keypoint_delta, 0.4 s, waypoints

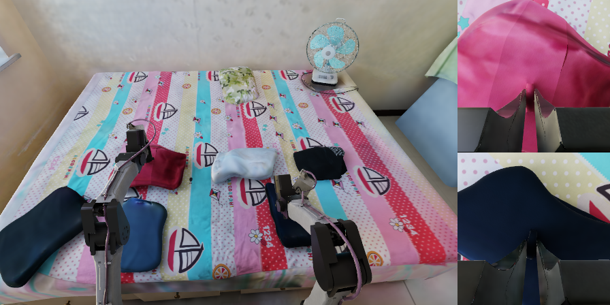R 260 832 473, 50 68 53, 73 0 -69, 11. L -380 755 682, -25 57 78, 96 1 29, 10. Camera 894, 0 73 68, 100 1 0

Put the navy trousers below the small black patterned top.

R501521492501512482485512498 L500545508479491499498492502
